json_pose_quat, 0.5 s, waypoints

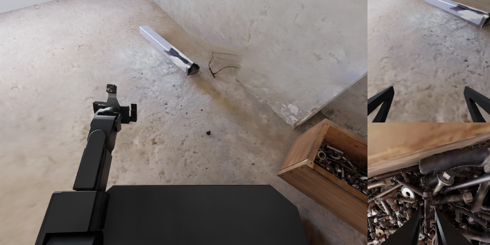R 301 -715 159, 13 -19 -97, -82 -57 0, 20. L 598 275 237, 82 10 -57, 2 -99 -14, 99. Base. Camera 219 24 765, 50 0 -87, 0 -100 0
{"right": {"position": [0.301, -0.715, 0.159], "rotation": [0.054, 0.881, -0.458, 0.102], "gripper": 0.020}, "left": {"position": [0.598, 0.275, 0.237], "rotation": [0.067, -0.884, 0.024, -0.461], "gripper": 0.099}, "base": [0.000, 0.000, 0.000]}

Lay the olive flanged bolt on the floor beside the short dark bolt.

{"right": {"position": [0.299, -0.711, 0.149], "rotation": [0.056, 0.883, -0.456, 0.096], "gripper": 0.021}}
